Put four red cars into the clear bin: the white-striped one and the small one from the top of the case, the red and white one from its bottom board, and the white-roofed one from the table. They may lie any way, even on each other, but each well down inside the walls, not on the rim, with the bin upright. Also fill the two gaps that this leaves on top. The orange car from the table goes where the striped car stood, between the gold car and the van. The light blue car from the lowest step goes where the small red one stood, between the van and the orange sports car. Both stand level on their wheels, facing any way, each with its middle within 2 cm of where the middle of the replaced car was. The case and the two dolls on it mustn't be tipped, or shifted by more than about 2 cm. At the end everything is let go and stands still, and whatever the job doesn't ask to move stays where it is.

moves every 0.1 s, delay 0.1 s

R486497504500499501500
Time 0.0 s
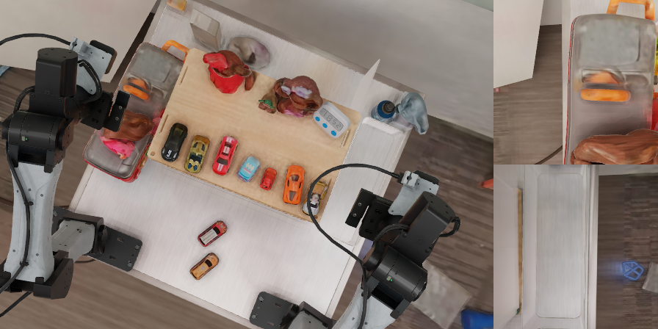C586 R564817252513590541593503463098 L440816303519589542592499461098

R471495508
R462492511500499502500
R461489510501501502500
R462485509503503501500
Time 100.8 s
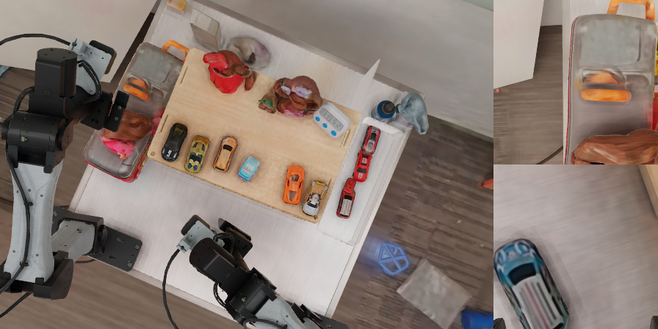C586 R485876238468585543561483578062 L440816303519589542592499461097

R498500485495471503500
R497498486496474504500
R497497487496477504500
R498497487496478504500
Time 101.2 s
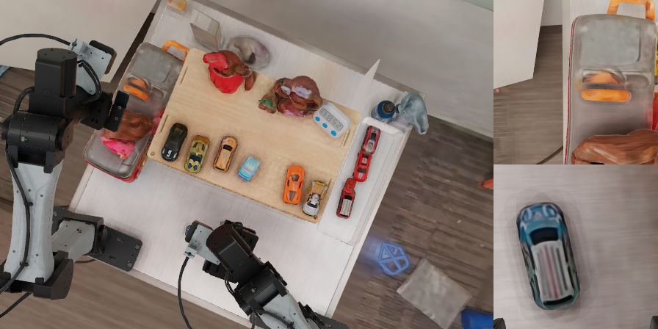C586 R488878235462588530541488590062 L440816303519589542592499461097

R498496490497480505500
R495494493498484505500
R493492495499488506500
R492491496500492506500
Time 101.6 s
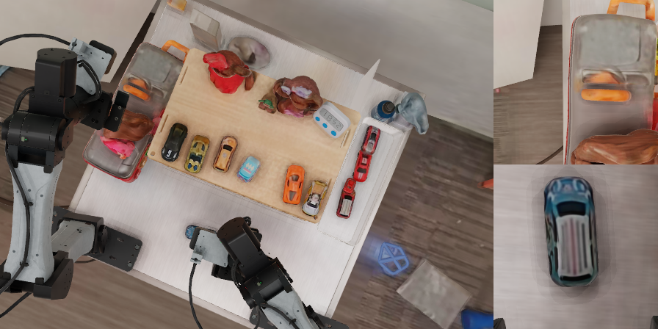C586 R490879233459589520527491596062 L440816303519589542592499461097

R492491498500495506500
R493491498499496505500
R493491498499496505500
R494492500500497505500
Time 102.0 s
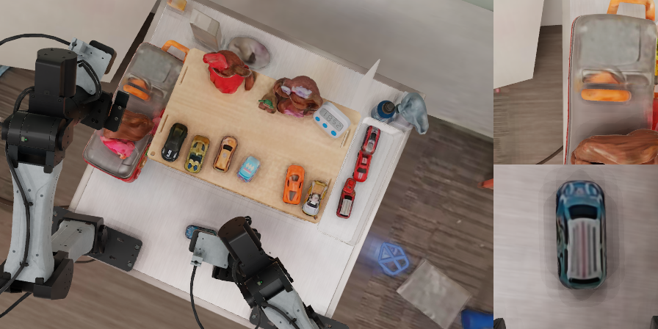C586 R489879232457589519525492597062 L440816303519589542592499461097

R494492502501498504500
R495493502501499503500
R497494503
R499497502
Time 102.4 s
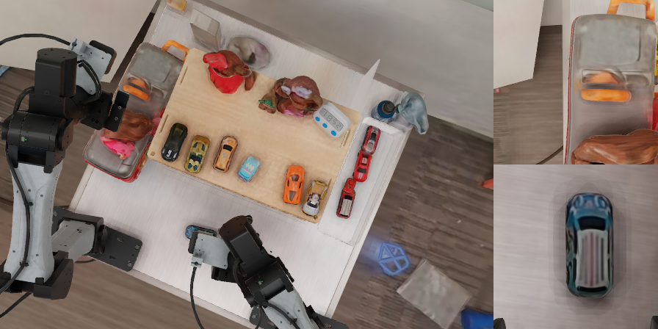C586 R488878232454587517523493597062 L440816303519589542592499461097

hold
hold
hold
R495507505
R490515510498501500500
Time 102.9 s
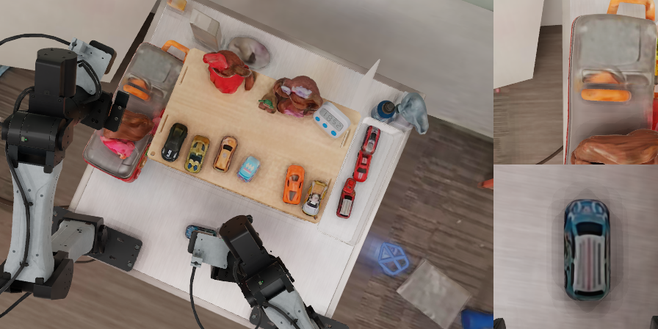C586 R487877232453586518523492597062 L440816303519589542592499461097

R493515507497501499500
R495519502496502498500
R492517501
R493520498497502499500
